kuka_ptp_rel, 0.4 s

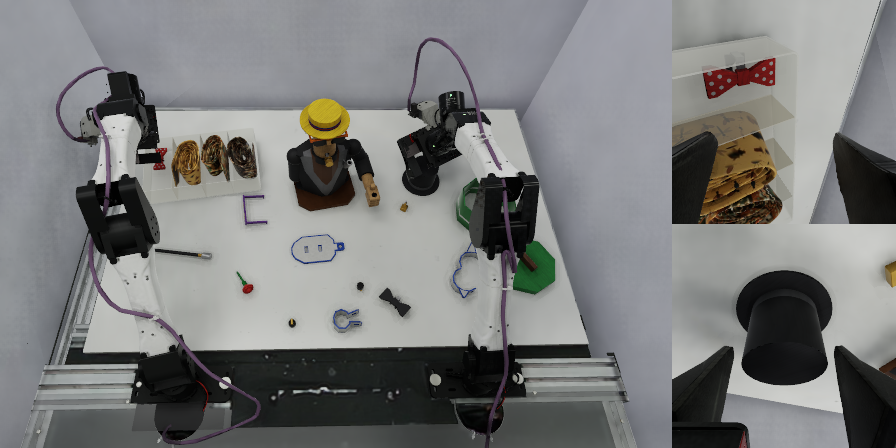R joints 3 132 115 -46 -13 -23, 525 -250 61, 42 24 -87, -50 87 0, 92. L joints 13 134 126 -50 -13 -87, 567 442 110, 44 34 -83, 85 14 51, 85. Camera -170 17 962, 50 -3 -87, -2 -100 3

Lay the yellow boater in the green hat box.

R: PTP_REL {A1 0.17, A2 -0.69, A3 1.04, A4 -1.40, A5 0.04, A6 0.13}
R: GRIP(91.8)
L: GRIP(86.4)
